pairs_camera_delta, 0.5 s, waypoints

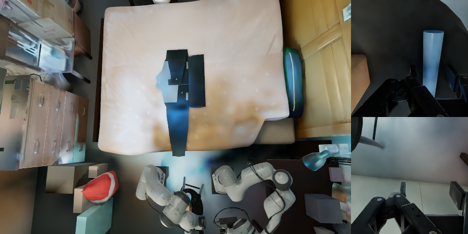R 404 863 1391, 10 36 93, 99 -13 -6, 63. L 143 937 1640, 12 15 98, 14 98 -16, 44. Camera 1721, -8 -16 -98

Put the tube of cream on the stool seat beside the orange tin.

R: position x=+0 y=+0 z=+0 grip=+1 | L: position x=-3 y=-2 z=-34 rotation rx=-0.3 ry=-0.2 rz=+0.0 grip=-1
